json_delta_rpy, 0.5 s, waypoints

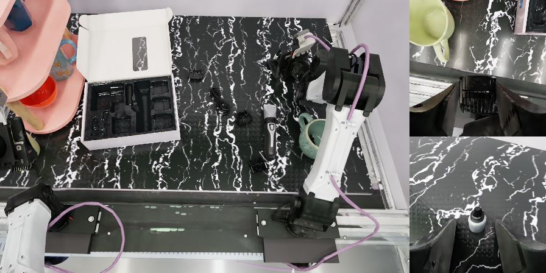R 560 -315 19, 86 49 -14, 49 -87 -2, 52. L 117 352 167, 56 11 -82, 19 -98 0, 45. Camera -103 -67 724, 45 0 -90, 2 -100 1

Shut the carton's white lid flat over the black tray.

{"right": {"position": {"x": -12.2, "y": -1.1, "z": 47.7}, "rotation": {"roll": -0.5, "pitch": 1.5, "yaw": -0.9}, "grip": 0.61}, "left": {"position": {"x": 0.1, "y": -0.3, "z": -0.2}, "grip": 0.00}}
